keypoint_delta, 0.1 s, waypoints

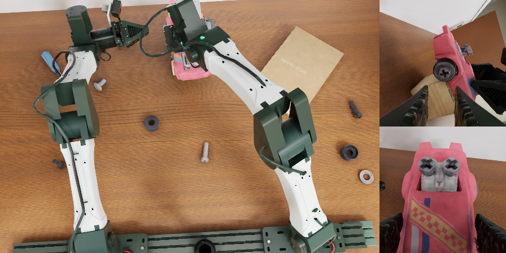R -13 741 540, -11 71 70, 99 0 16, 86. L -143 785 578, 96 5 27, 16 -90 -41, 33. Camera 886, -1 94 33, 100 1 0

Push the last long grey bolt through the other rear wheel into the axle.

R499494499505499501496499500 L476478440500513519487520519
